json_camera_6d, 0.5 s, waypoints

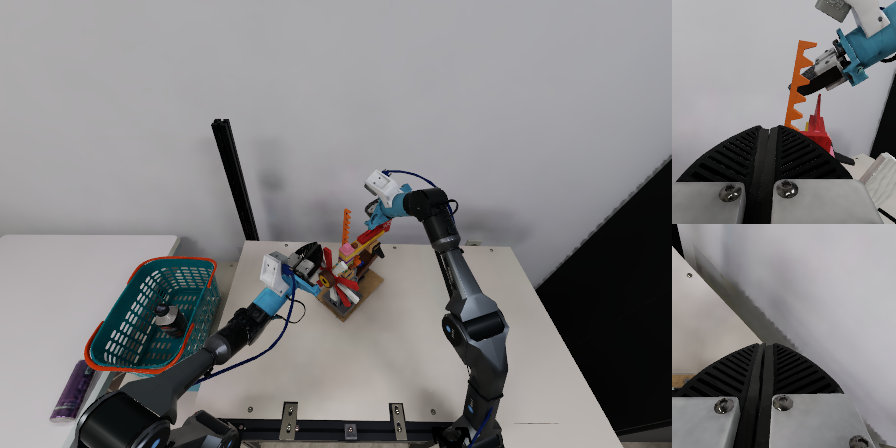R 102 -47 803, -38 -1 92, 69 -66 28, 0. L -50 64 707, 59 -67 46, 78 34 -52, 0. Camera 853, 3 -70 -71
{"right": {"position": [0.102, -0.047, 0.803], "rotation": [-0.609, -0.749, -0.260, 0.695, -0.663, 0.280], "gripper": 0.000}, "left": {"position": [-0.050, 0.064, 0.707], "rotation": [-0.194, -0.666, -0.720, 0.784, 0.335, -0.522], "gripper": 0.000}}

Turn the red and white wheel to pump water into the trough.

{"right": {"position": [0.122, -0.010, 0.809], "rotation": [-0.580, -0.782, -0.229, 0.730, -0.623, 0.282], "gripper": 0.000}, "left": {"position": [-0.050, 0.064, 0.707], "rotation": [-0.194, -0.666, -0.720, 0.785, 0.335, -0.521], "gripper": 0.000}}
